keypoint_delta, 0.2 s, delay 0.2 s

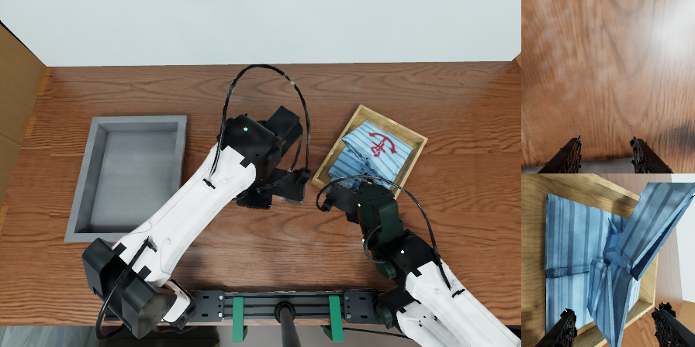R 232 673 214, 11 61 78, 28 -77 57, 41. L -23 606 176, -1 100 -1, -14 -1 -99, 27. Camera 799, -3 94 35, 100 3 0

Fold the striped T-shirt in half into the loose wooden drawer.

R493454540455512484508519493 L500500500500500496501500505
